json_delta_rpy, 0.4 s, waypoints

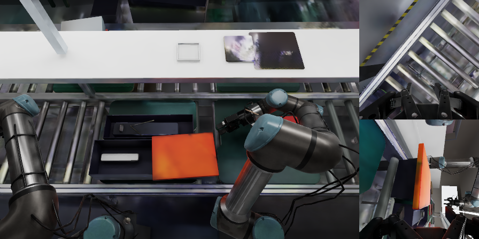R 439 -160 147, -37 89 -25, -10 23 97, 88. L 350 680 266, 0 0 -100, 77 64 0, 54. Camera -6 0 1153, 45 2 -89, 1 -100 -2

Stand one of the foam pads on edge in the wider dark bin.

{"right": {"position": {"x": -25.0, "y": 53.4, "z": -14.8}, "rotation": {"roll": 0.0, "pitch": 0.0, "yaw": -0.5}, "grip": 0.81}}
